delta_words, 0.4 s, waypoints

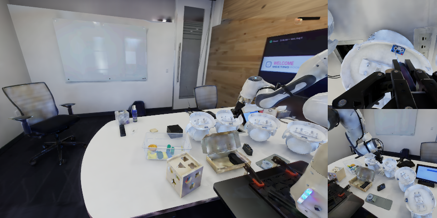R 577 398 952, 7 91 41, -98 14 -14, 14. Camera 655, 1 35 94, 100 -3 0

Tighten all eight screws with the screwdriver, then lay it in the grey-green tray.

R right 1 up 6 near 8 tipnear 3 ccw 42 tipright 18 close 14
